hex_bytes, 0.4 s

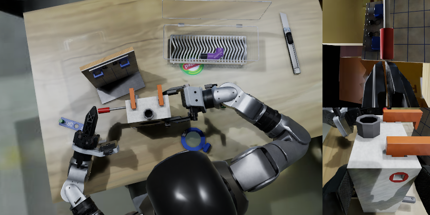R 8 818 138, -96 26 -13, -14 0 99, 60. L -173 813 130, 25 -25 93, -3 96 27, 2. Camera 931, 0 99 17, 100 0 0

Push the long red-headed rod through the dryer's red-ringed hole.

800800800800800800C5F8AD7E88448007FA804FB3
